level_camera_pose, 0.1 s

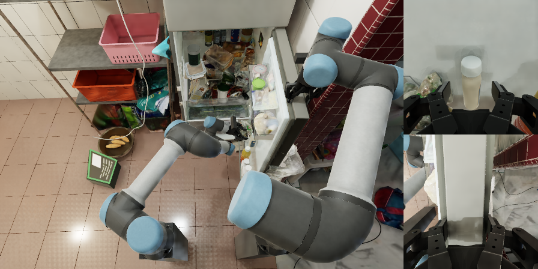R 347 640 526, 1 100 -3, 100 -1 -3, 50. L 265 1254 757, 87 49 -2, 0 -3 -100, 60. Camera 1073, -2 86 52, 100 2 0
R587660382501600497600499497050 L566814439587549498500497400060

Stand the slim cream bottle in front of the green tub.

R587660382501600497600499497032 L567814439587549498500497400061
